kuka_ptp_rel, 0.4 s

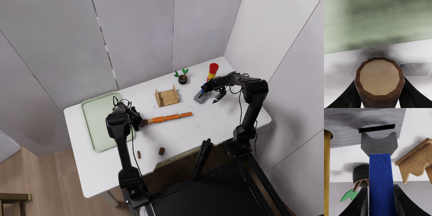R joints -14 100 -50 65 33 89, 387 -294 121, 52 37 -77, -43 89 14, 22. L joints -11 125 -73 -37 48 -64, 355 140 18, -8 -45 -89, 98 -18 0, 34. Camera -333 279 1292, 49 -20 -85, -38 -92 -1

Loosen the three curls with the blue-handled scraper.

R: PTP_REL {A1 0.34, A2 0.51, A3 0.75, A4 1.90, A5 -0.73, A6 -1.96}
R: GRIP(11.2)
L: GRIP(22.6)
